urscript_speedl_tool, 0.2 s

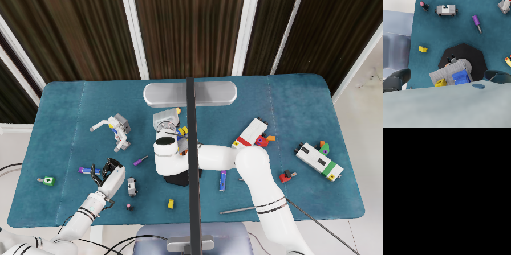R -100 951 493, -18 96 -21, -21 17 96, 100, tips -15 71 143, -23 158 148, -24 69 86, -40 74 74, -55 78 62. L -314 983 416, -58 24 77, 81 25 53, 47, tips -11 89 128, 3 130 151, 10 72 83, 28 75 80, 45 79 71. Camera 1238, -1 87 49, 100 1 0

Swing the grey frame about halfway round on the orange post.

speedl(in_tool([0.014, -0.003, 0.029, 0.18, -0.04, -0.06]), a=5) # right
rq_move(0) # right
set_thumb([0.000, 0.000, 0.000]) # right
set_index([0.000, 0.000, 0.000]) # right
set_middle([0.000, 0.000, 0.000]) # right
set_ring([0.000, 0.000, 0.000]) # right
set_little([0.000, 0.000, 0.000]) # right
speedl(in_tool([0.000, -0.001, -0.002, 0.00, 0.00, 0.00]), a=5) # left
rq_move(124) # left
set_thumb([0.000, 0.000, 0.000]) # left
set_index([0.000, 0.000, 0.000]) # left
set_middle([0.000, 0.000, 0.000]) # left
set_ring([0.000, 0.000, 0.000]) # left
set_little([0.000, 0.000, 0.000]) # left
